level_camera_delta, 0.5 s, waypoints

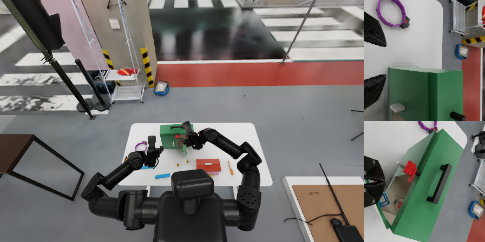R -5 1013 612, -29 81 51, 87 0 49, 0. L -213 1072 592, -2 71 71, 100 1 3, 50. Camera 1263, -2 79 62, 100 2 0

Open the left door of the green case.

R480540513498504498500 L541508506500500500495
